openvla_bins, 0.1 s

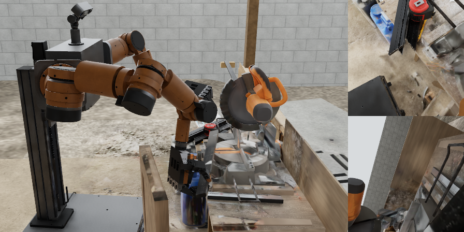R 133 259 1518, 96 22 14, 26 -71 -66, 13, tips -92 -82 140, -93 -107 139, -66 -120 136, -37 -90 43, -19 -109 35. L 123 7 1998, 3 94 34, 99 -8 12, 69, tips -96 71 152, -116 141 154, -92 160 152, -36 90 43, -19 109 35. Camera 902, 0 -94 -34

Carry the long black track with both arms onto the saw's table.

128 126 133 128 126 127 17 128 128 128 128 128 128 128 128 128 128 128 128 128 128 128 128 128 128 128 128 128 117 128 128 128 128 128 128 128 128 128 128 128 128 128 128 128
